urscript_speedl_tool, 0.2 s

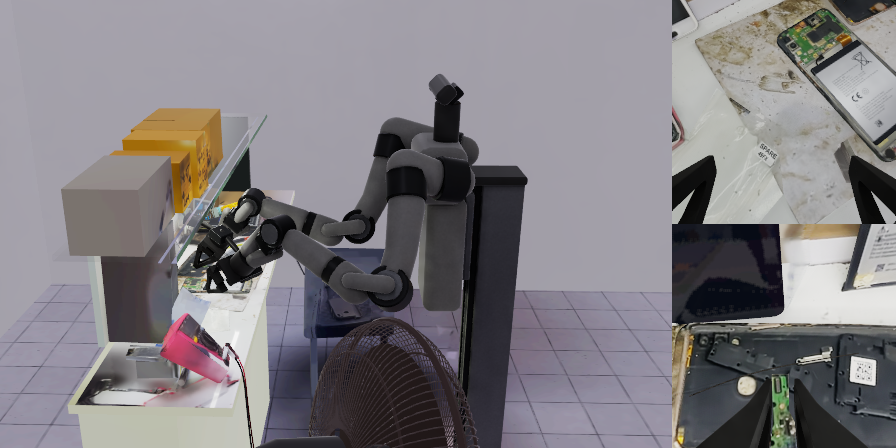R -376 791 1857, -65 76 9, 14 0 99, 14. L -271 739 1613, -56 70 44, 62 0 79, 83. Base. Camera 810, 0 34 94, 100 0 0

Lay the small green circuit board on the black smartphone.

speedl(in_tool([0.002, 0.021, -0.041, -0.04, -0.12, 0.07]), a=5) # right
rq_move(244) # right
speedl(in_tool([0.000, 0.000, 0.000, 0.00, 0.00, 0.00]), a=5) # left
rq_move(15) # left
set_base([0.000, 0.000, 0.00])
